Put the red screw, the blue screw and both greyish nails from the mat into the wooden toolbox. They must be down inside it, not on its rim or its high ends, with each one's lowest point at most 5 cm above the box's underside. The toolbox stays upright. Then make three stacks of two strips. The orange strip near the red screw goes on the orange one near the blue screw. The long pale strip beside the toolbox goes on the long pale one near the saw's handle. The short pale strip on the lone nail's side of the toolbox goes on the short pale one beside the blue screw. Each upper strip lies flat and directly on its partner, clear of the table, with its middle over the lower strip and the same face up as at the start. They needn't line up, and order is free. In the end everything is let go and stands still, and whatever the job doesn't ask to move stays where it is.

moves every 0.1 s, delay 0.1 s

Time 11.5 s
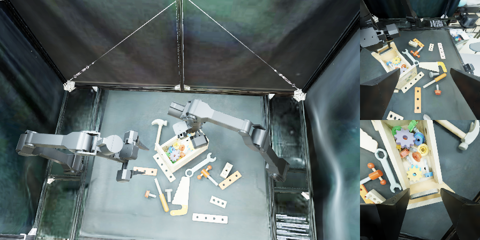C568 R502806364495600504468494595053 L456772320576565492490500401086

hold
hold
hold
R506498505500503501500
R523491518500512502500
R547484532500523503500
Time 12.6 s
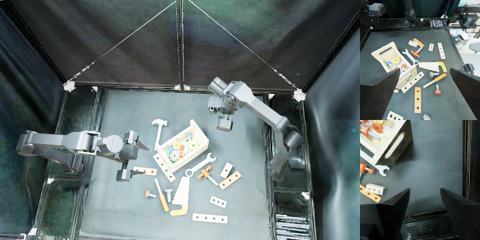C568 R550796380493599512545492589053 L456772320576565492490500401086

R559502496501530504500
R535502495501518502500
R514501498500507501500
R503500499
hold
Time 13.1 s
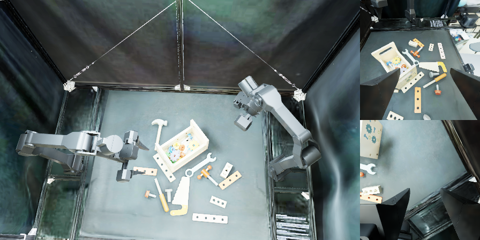C568 R562797378494599515564492577053 L456772320576565492490500401086

hold
hold
L498517499503502505500
L490561497509508519500
L472609496516516536500
L447634498520523548500
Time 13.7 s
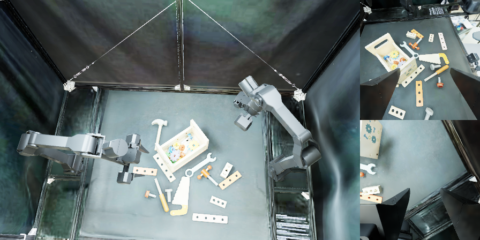C568 R563797378494599515564493577053 L451793319558581493478508403086

L426625500517526550500
L422596504513524544500
L443556504507516529500
L474521503502507512500
L495504501
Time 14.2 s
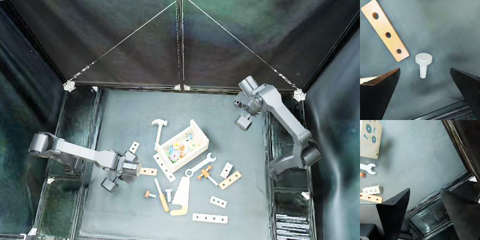C568 R563797378494599515564493577053 L421832320499600501443501418086

hold
hold
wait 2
L500505501501500501494
L501508501501500500494
L501509500500500500488
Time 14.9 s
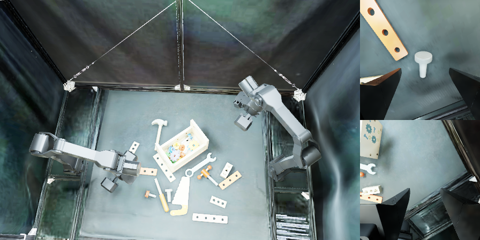C568 R563797378494599515564493577053 L422834320499600501444501417077

L501509500500500500488
L501508500500500500488
L500508501500500500488
L501507500500500500488
L501507500500500500488
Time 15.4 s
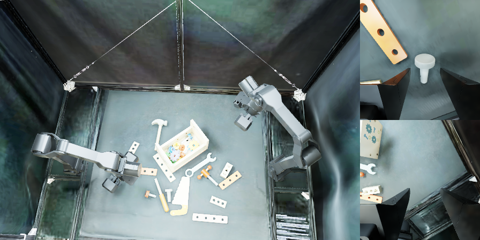C568 R563797378494599515564493577053 L422837321500600501444501417050

L500507501500500500494
L500507501500500500491
L500505500
L500504499500500500495
L500503500500500500488
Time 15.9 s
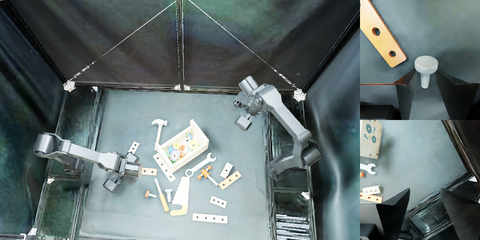C568 R563797378494599515564493577053 L422840321500600501444501417036

L500502500500500500488
L500500500500500500488
L500499500500500500490
L500500500500500500489
L501500500500500500493
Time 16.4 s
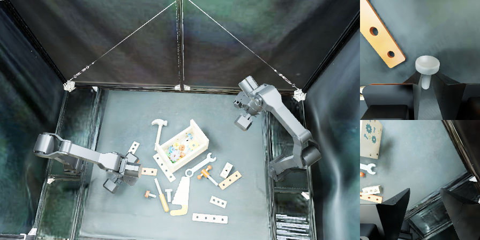C568 R563797378494599515564493577053 L422841321500600501444501417012

L501499500500500500493
L500500500500500500495
L500500500500500499504
L500497501
L500493500
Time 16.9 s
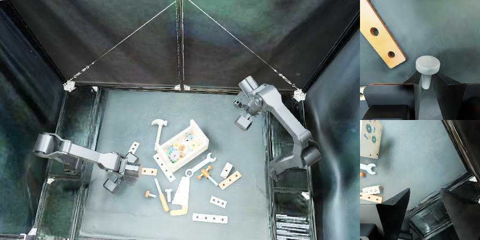C568 R563797378494599515564493577053 L422840321500600501444501417011

L501489500
L501488500
L503487501
L503488502
L505488503
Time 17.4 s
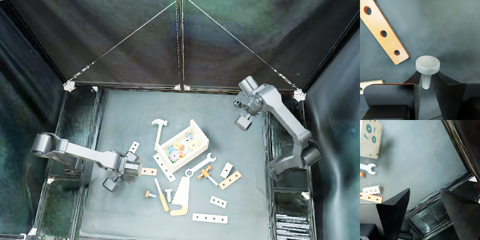C568 R563796378494599515564493577053 L423835321500600501444501417011

L505489503
L503493502
L501498501
hold
hold
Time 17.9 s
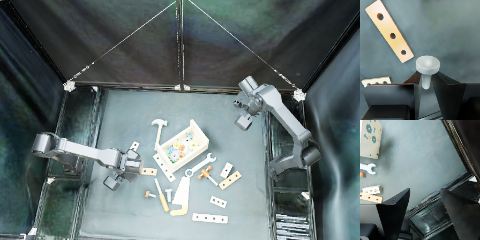C568 R563796378494599515564493577053 L424832322500600501444501417011

L505498503500499499500
L518492513499497497500
L534484528498494495500
L544477544497492492500
L546474559498491490500
L542473568500491489500
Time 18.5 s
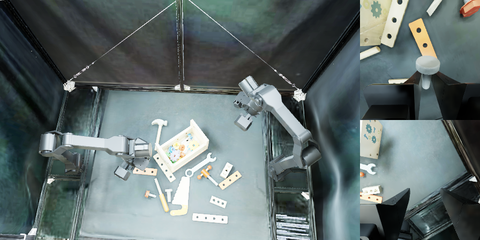C568 R563797378494599515564493577053 L443823342512599498455504411011

L531476569501491490500
L520480560502493492500
L511488539501496495500
L504495516
L501499502
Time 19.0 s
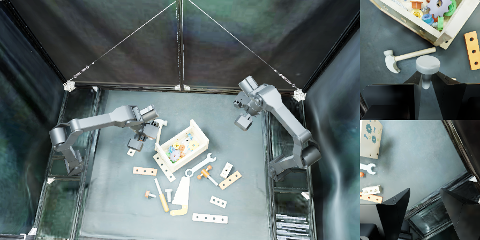C568 R563797378494599515564493577053 L451817362522598501463509408011

hold
hold
hold
L506500500500499499500
L521497501501497497500
L540495501501495495500
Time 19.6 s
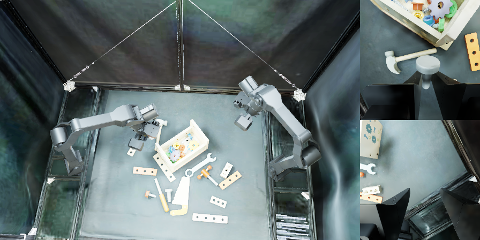C568 R563797378494599515564493577053 L454817362523597501464510407011

L556495500502493493500
L566495496501492491500
L571497490500492490500
L568498487500492490500
L560501485499493491500
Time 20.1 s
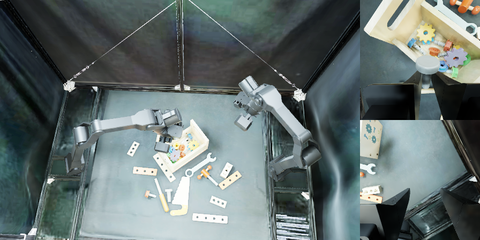C568 R563797378494599515564493577053 L486816358536593507479515404011

L546502486498494492500
L528502491499496495500
L512500495
L503500499
hold
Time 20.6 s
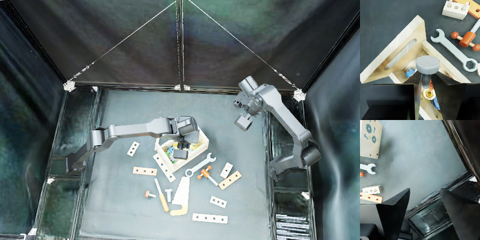C568 R563797378494599515564493577053 L499817354542590508486516402011

hold
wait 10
L500505500
L501509501
L501513501
L501513501
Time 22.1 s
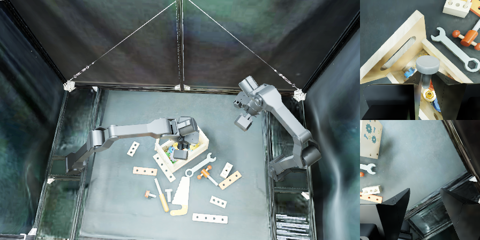C568 R563797378494599515564493577053 L499821354542590508486516402011

L500513499
L500511500
L500508500
L500505500
L500503500500500499518
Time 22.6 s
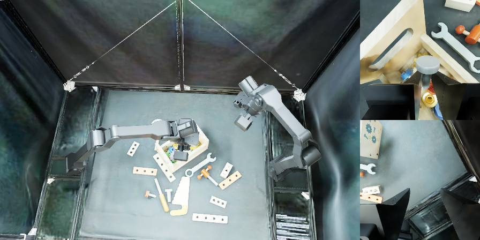C568 R563797378494599515564493577053 L499825354542590508486516402011

L500501500500500499518
L500500500500500500512
hold
L501498500
hold
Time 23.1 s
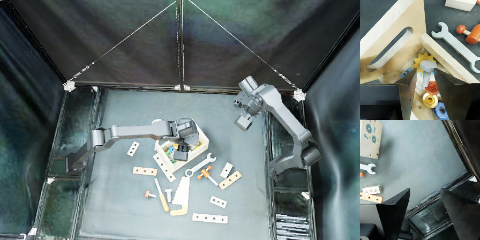C568 R563797378494599515564493577053 L499825354543590508486516402029

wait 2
L499496500
L500491499
L499489499
L499488499
L498488498
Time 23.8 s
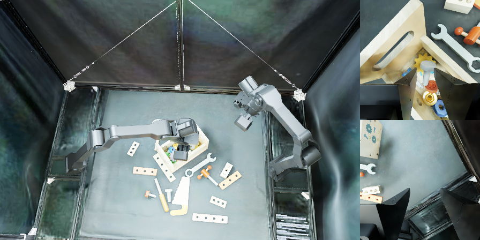C568 R563797378494599515564493577053 L499822354543590508486516402029

L497488497
L496489496
L496490495
L497493497
L499498499
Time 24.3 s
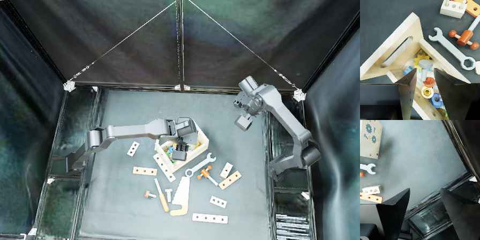C568 R563797378494599515564493577053 L497817352543590508485516402029

hold
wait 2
L499496490499500501500
L495489464497500503500
L489482437496501505500
L481478424496502507500
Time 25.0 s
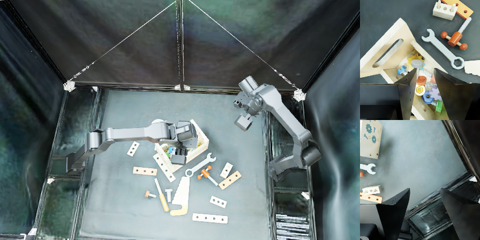C568 R563797378494599515564493577053 L495813340539592506484513402029

L478477430497502506500
L482484454498501505500
L491493482
L498499497
hold
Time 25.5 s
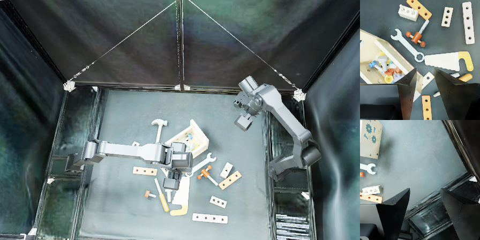C568 R563797378494599515564493577053 L489806320533594503482509402029

hold
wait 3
L497504496500501501500
L486514486499501505500
L473525472498502509500
L460534462497503513500
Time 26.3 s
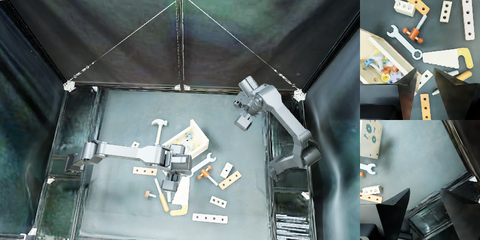C568 R563797378494599515564493577053 L483811315527596502480508402029

L450538460498503516500
L444537464499503517500
L446533471501502515500
L454525480501502511500
L470516489501501507500
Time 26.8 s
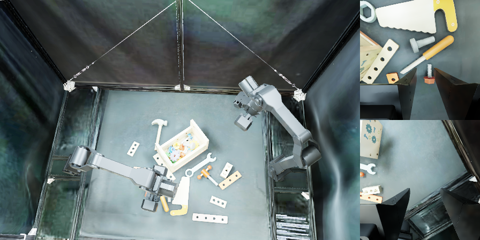C568 R563797378494599515564493577053 L458827299502600501475501403029

L488506496
L497501499
hold
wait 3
L500504500
L500509500
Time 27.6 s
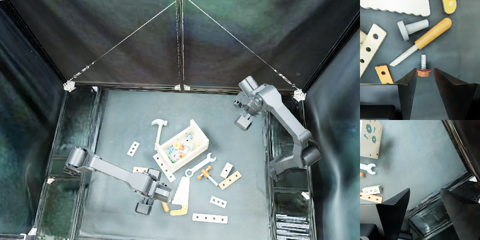C568 R563797378494599515564493577053 L454829298500600502474501403029

L500512500
L500512500
L500513500
L500513500
L501512501499499500500
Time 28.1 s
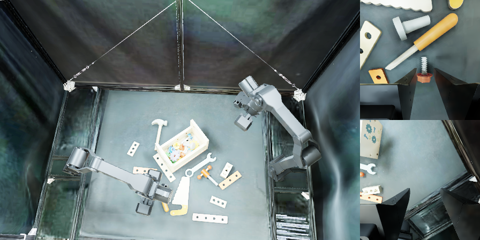C568 R563797378494599515564493577053 L454835298500600501474501403029

L501512500
L500512499
L500511500
L500508499
L500506500
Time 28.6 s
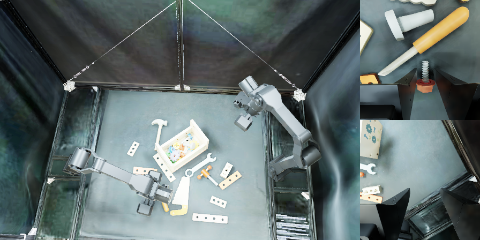C568 R563797378494599515564493577053 L454840298500600501475501403029

L500503500500500501494
L500501500500500501494
L501500499500500500488
L501500500500500499489
L501501500500500500490
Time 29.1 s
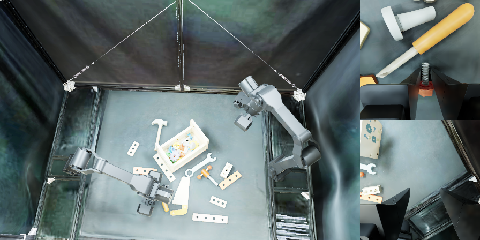C568 R563797378494599515564493577053 L454841298500600501475501403010

L500500499500500500494
L500500500500500500495
L500500501500500500495
L500500500500500500495
L500500500500500500495
L500497500500500500504
L500493500
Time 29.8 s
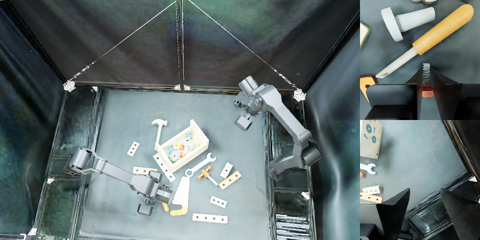C568 R563797378494599515564493577053 L454841298499600501475501403008

L500489500
L500487500
L499486500
L500486500
L500485500
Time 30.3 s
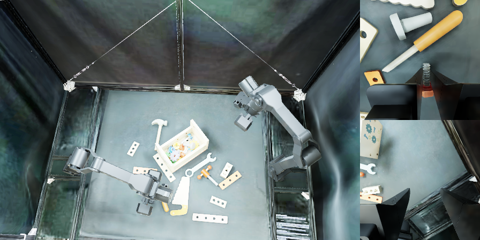C568 R563797378494599515564493577053 L454834298499600501475501403008

L500486501
L500486500
L500486500
L500491500
L500497500
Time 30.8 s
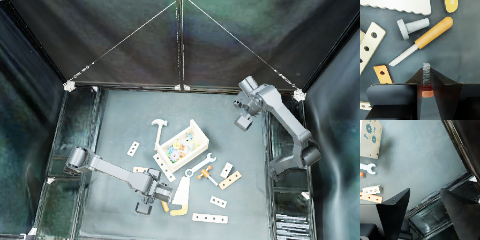C568 R563797378494599515564493577053 L454828298499600501475501403008

hold
hold
L504496503500499499500
L516485512499496496500
L530471525499492493500
L539457539498489490500
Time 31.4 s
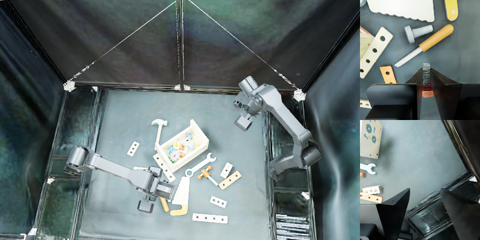C568 R563797378494599515564493577053 L461823302504600499481500402008

L540449550499487488500
L535445558499486487500
L526447560500486488500
L517452556501488489500
L510462545501490491500
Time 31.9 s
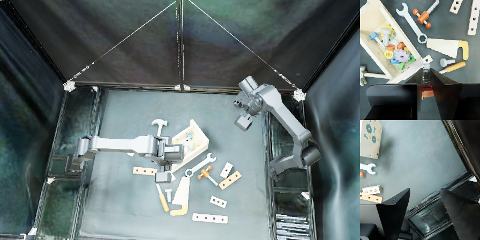C568 R563797378494599515564493577053 L477798330525597502504501400008

L504476528501494495500
L502491512501498498500
L500498502
hold
hold
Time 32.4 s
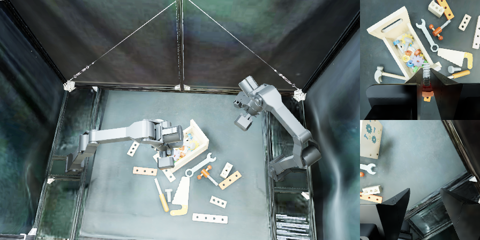C568 R563796378494599515564493577053 L479792337529596504509502400008

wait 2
L502504504
L504507508500500502500
L506508510
L506508510499500502500
L506509510
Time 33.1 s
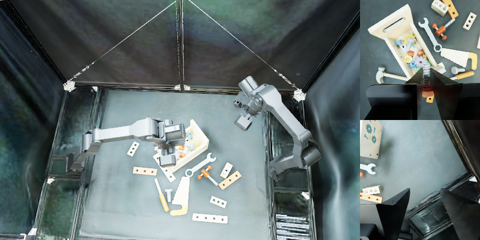C568 R563796378494599515564493577053 L481795341527596504509502400008

L505509510500500501500
L505509509500500502500
L505510508
L505510509500500502500
L505511509
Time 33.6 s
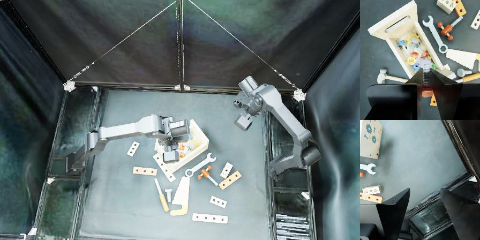C568 R563796378494599515564493577053 L483800345524597504509502400008

L505511508
L505511508500500501500
L505512506500500502500
L505512507
L504512507500500502500
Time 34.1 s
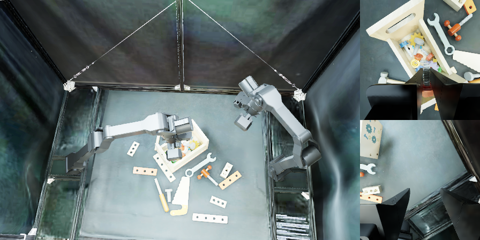C568 R563797378494599515564493577053 L485806349521598504509502400008

L504513506
L503513506500500502500
L503513505500500502500
L503514505499500503500
L503514504
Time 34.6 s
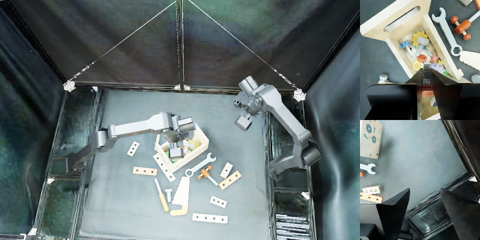C568 R563797378494599515564493577053 L486812352518598504508503400008

L503513504500499502500
L502514503
L502514503500500502500
L502515503
L502514502
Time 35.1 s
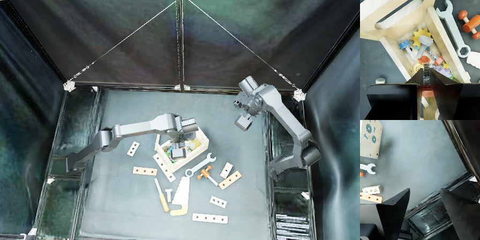C568 R563797378494599515564493577053 L487819353515599503509502400008

L502515501
L502514501
L501513501
L500509500
L500507500
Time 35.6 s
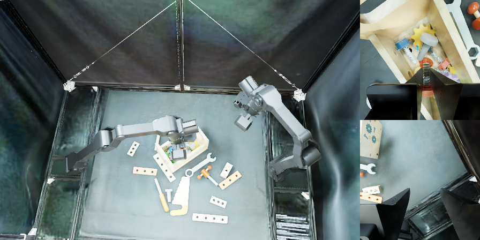C568 R563797378494599515564493577053 L487826354514599503509502400008

L501508500
L501509500
L501506500
L500503500500500500515
L500501500500500500515
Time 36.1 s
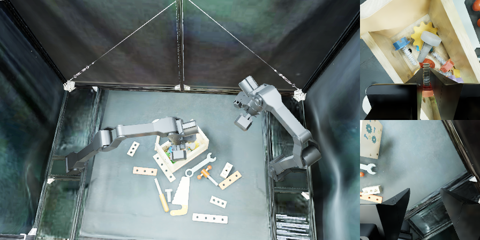C568 R563797378494599515564493577053 L487829354515599503509502400012

L500500500500500500511
hold
hold
hold
hold
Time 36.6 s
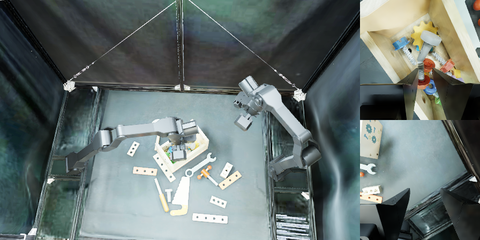C568 R563797378494599515564493577053 L487829354515599503509502400023

L500496500
L499493500
L500489499501504500518
L499489500501508501518
L499489500502511501508
L499490500503513501500
